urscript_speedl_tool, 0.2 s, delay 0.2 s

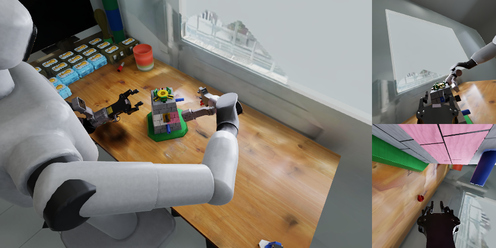R 71 637 683, -33 46 82, -34 -87 35, 22. L -195 548 568, 89 -40 24, 37 28 -89, 51. Camera 735, 0 78 62, 100 0 0

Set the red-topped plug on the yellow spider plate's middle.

speedl(in_tool([-0.007, -0.048, 0.011, 0.40, 0.09, -0.42]), a=5) # right
rq_move(170) # right
speedl(in_tool([-0.114, -0.064, -0.041, 0.20, -0.45, -0.32]), a=5) # left
rq_move(67) # left
